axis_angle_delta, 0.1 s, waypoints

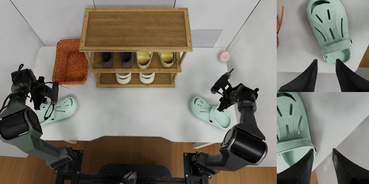R 303 -443 132, 22 -9 -97, 72 -66 23, 31. L 274 452 142, -6 12 -99, -99 -11 5, 33. Camera -25 -31 1021, 37 2 -93, 4 -100 -1

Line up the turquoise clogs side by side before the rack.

right position: -1.2 -0.9 -0.8; rotation: 0.21 0.90 0.38 5.6; gripper: 3.3
left position: -0.1 1.9 -0.8; rotation: -0.21 -0.20 0.96 7.4; gripper: 3.4
